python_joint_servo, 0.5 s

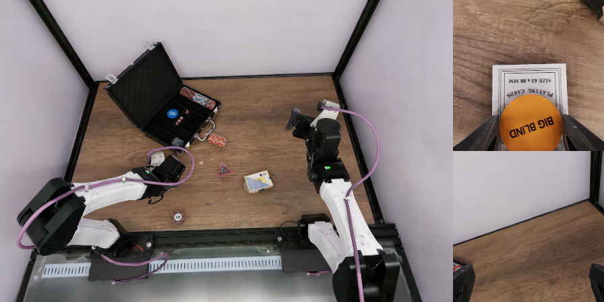R joints 2 48 33 0 5 19, 331 -310 261, 97 -7 -25, -14 -95 -29, 89. L joints -45 79 32 -25 -26 -54, 231 185 36, 51 13 -85, 24 -97 -1, 47. Camera -162 -44 923, 49 -1 -87, -4 -100 -1
right.servo_j([0.028, 0.846, 0.580, 0.006, 0.087, 0.334])
right.gripper.move(0.089)
left.servo_j([-0.778, 1.387, 0.559, -0.438, -0.458, -0.940])
left.gripper.move(0.047)

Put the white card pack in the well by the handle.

left.servo_j([-0.778, 1.387, 0.559, -0.438, -0.459, -0.941])
left.gripper.move(0.078)
